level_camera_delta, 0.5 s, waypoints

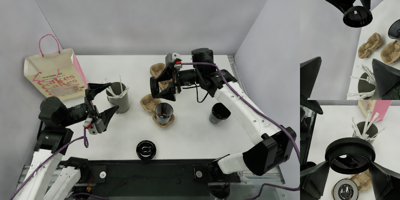R 38 556 398, -96 28 4, 3 -4 100, 74. L -136 534 334, 92 0 40, 21 86 -47, 94. Camera 854, 1 86 52, 100 -1 0

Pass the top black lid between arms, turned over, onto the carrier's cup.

R535588492489504415497 L488518504491492501501
